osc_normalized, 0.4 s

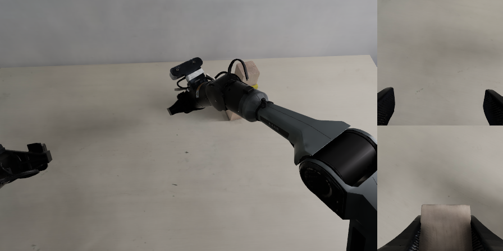R 463 -2 133, 52 33 -79, 53 -85 -1, 39. L 261 356 218, 68 14 -72, 21 -98 0, 86. Camera 5 9 726, 53 -2 -85, -3 -100 0

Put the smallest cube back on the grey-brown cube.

[0.096, -0.521, 0.465, -0.004, 0.005, -0.257, 1.00, 0.000, 0.000, 0.000, 0.000, 0.000, 0.000, -0.72]
